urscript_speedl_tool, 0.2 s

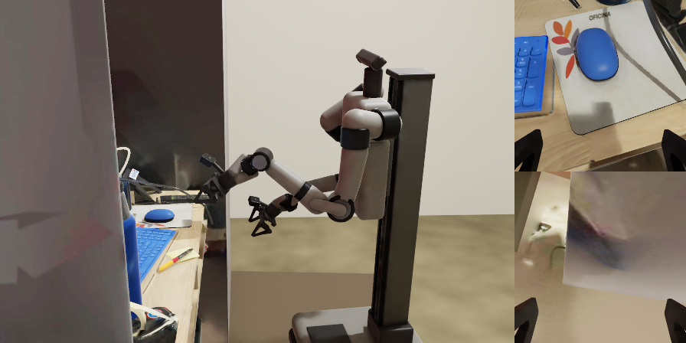R -18 1000 2096, -72 69 6, -14 -23 96, 89. L -180 719 1743, -80 57 19, 24 0 97, 83. Base. Camera 821, 0 34 94, 100 0 0

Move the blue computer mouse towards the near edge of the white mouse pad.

speedl(in_tool([0.000, 0.000, 0.000, 0.00, 0.00, 0.00]), a=5) # right
rq_move(2) # right
speedl(in_tool([0.000, 0.000, 0.000, 0.00, 0.00, 0.00]), a=5) # left
rq_move(21) # left
set_base([0.050, 0.000, 0.00])
